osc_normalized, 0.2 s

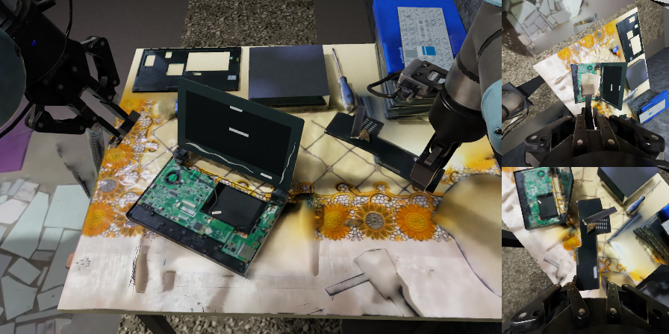R 385 -227 174, 2 3 -100, 77 -63 0, 54. L 358 215 327, 7 -37 -92, 84 -47 26, 20. Camera 1 4 716, 59 7 -81, 4 -100 -6

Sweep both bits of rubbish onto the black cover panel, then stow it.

[-0.001, 0.003, 0.000, 0.000, 0.000, 0.000, 0.66, -0.001, -0.003, -0.001, 0.005, 0.001, 0.000, 1.00]
